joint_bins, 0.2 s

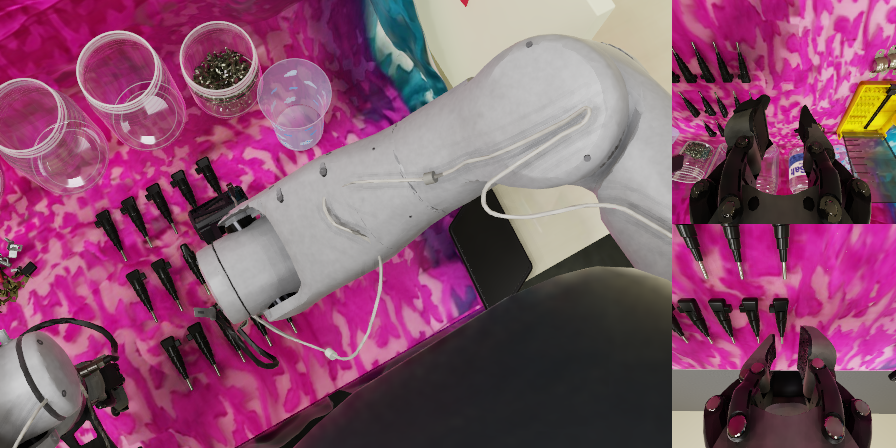R joints 4 -93 -41 -79 82 51 8, 326 23 50, 0 -1 -100, 1 -100 1, 23. L joints -36 -53 66 -115 119 -31 18, 318 253 142, 0 0 -100, 0 100 0, 28. Camera 195 22 1050, 17 -10 -98, -49 -87 0

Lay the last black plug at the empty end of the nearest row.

152 130 116 116 141 117 135 49 128 128 128 128 128 128 128 59
